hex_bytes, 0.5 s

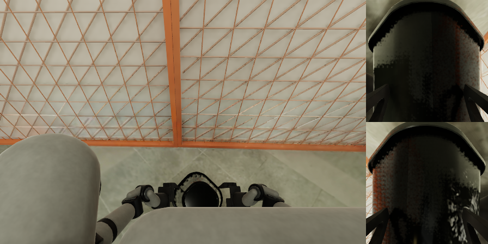R 150 799 289, -64 71 30, 1 39 -92, 85. L -28 798 288, 64 71 30, 0 -39 92, 87. Base. Camera 965, -1 73 68, 100 1 0

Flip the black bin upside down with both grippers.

95B87885981C8AC7B913A9737AF84D7C68B48330D9800800800
